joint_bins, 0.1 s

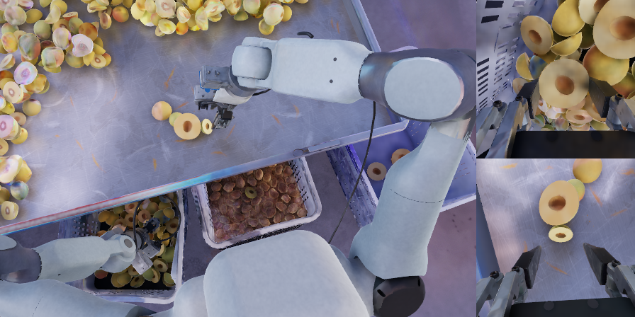R joints -107 -75 62 98 102 -24 -31, 474 -6 480, 8 33 -94, 98 -21 1, 56. L joints 157 34 -51 -109 35 22 9, 298 274 118, 32 -19 -93, -35 88 -31, 54. Camera 84 31 1438, 26 -7 -96, -26 -96 0

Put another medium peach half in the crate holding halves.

128 128 128 128 128 128 128 139 129 129 128 129 128 128 127 129
